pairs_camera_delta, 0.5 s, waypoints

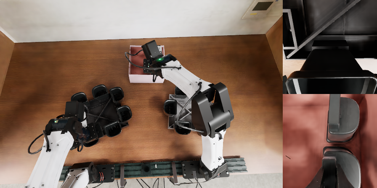R 60 -148 809, -2 -16 99, 100 0 2, 12. L -230 194 689, 1 39 92, 92 -36 14, 94. Camera 794, -1 -37 -93

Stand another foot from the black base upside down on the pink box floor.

R: position x=+0 y=+8 z=+13 rotation rx=-2.0 ry=+0.5 rz=-0.2 grip=-12 | L: position x=+0 y=+0 z=+0 rotation rx=+0.5 ry=-0.1 rz=-0.2 grip=+1
